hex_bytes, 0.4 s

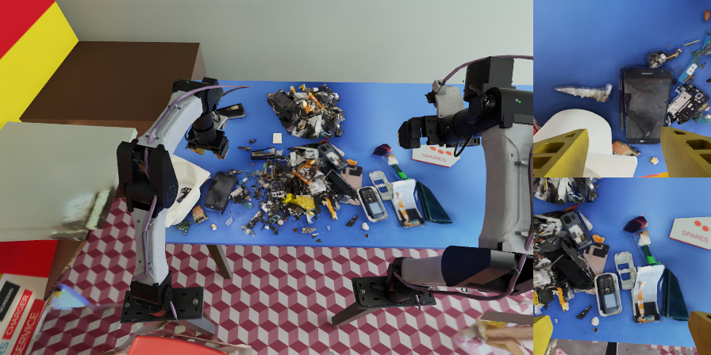R 371 536 442, -2 87 50, 100 -1 7, 94. L -171 728 538, 0 100 1, 96 0 -27, 50. Camera 857, 0 85 53, 100 0 0

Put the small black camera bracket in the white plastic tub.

8008008008008008000008CF9619688088107F3771
